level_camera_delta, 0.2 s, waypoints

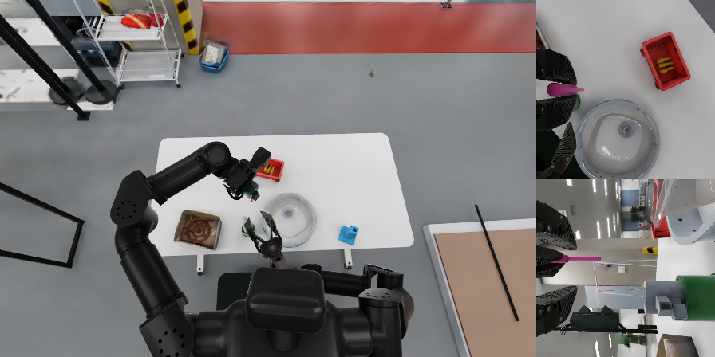R -35 1035 303, -45 3 89, -89 0 -45, 49. L -49 980 368, 10 99 13, 79 0 -62, 14. Camera 1227, 1 91 41, 100 -2 0

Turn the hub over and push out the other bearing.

R498519473496500498519 L500500500500500500486
